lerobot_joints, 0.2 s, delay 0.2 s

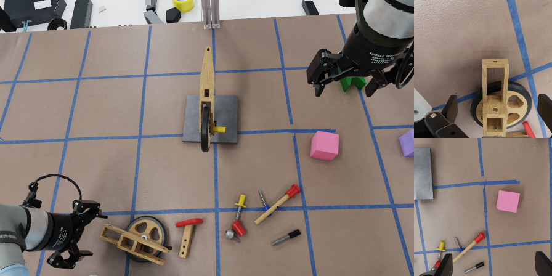R joints 89 -95 93 -89 -91 4, 463 -249 350, 0 -1 -100, -7 -100 1, 88. L joints -54 -53 -152 -74 73 -31, 245 293 88, 3 -32 -95, 93 -35 15, 88. Camera 179 -17 801, 41 4 -91, -2 -100 -6
{"right_j1.pos": 89.4, "right_j2.pos": -95.1, "right_j3.pos": 93.3, "right_j4.pos": -89.4, "right_j5.pos": -90.7, "right_j6.pos": 3.6, "right_grip.pos": 100, "left_j1.pos": -53.7, "left_j2.pos": -53.1, "left_j3.pos": -152.4, "left_j4.pos": -73.9, "left_j5.pos": 73.2, "left_j6.pos": -30.7, "left_grip.pos": 100}

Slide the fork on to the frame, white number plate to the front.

{"right_j1.pos": 89.4, "right_j2.pos": -95.1, "right_j3.pos": 93.3, "right_j4.pos": -89.4, "right_j5.pos": -90.7, "right_j6.pos": 3.6, "right_grip.pos": 100, "left_j1.pos": -54.2, "left_j2.pos": -53.8, "left_j3.pos": -153.2, "left_j4.pos": -72.2, "left_j5.pos": 73.0, "left_j6.pos": -31.4, "left_grip.pos": 59}
